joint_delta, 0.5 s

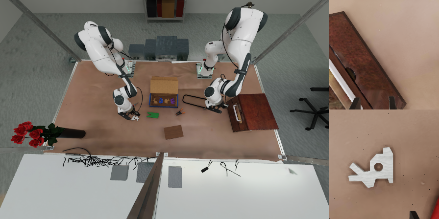R joints 17 29 5 -110 -3 139 53, 585 -294 90, 0 1 -100, -49 -87 -1, 88. L joints 4 12 -18 -122 50 113 -11, 544 554 208, 6 64 -76, -51 -64 -57, 35. Camera 854 35 1063, -31 -2 -95, -2 100 -1

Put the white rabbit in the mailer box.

R500503500502499500500500 L519568546602492475347501
